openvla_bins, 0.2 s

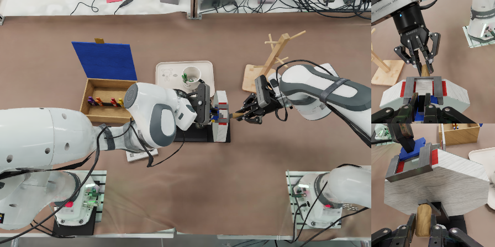R 220 -33 898, -66 36 66, 1 -87 49, 23. L 104 -40 817, 72 8 69, -2 99 -10, 11. Camera 1046, -1 -32 -95

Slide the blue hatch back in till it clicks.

128 128 128 128 128 128 1 138 129 128 128 128 128 1
